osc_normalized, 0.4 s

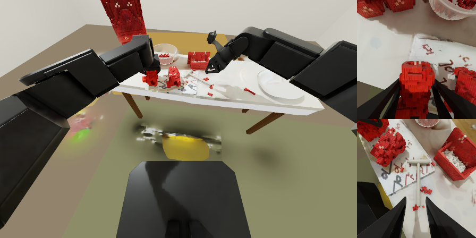R 676 -128 96, 33 43 -84, 80 -60 1, 38. L 715 170 49, 34 6 -94, 17 -99 0, 58. Base. Camera 219 27 397, 50 -1 -87, 0 -100 1

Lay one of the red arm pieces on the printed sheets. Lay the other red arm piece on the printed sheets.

[0.005, -0.041, -0.150, -0.002, 0.012, 0.023, 0.24, -0.043, -0.004, -0.087, -0.011, 0.034, -0.001, -0.55, 0.000, 0.000, 0.000]
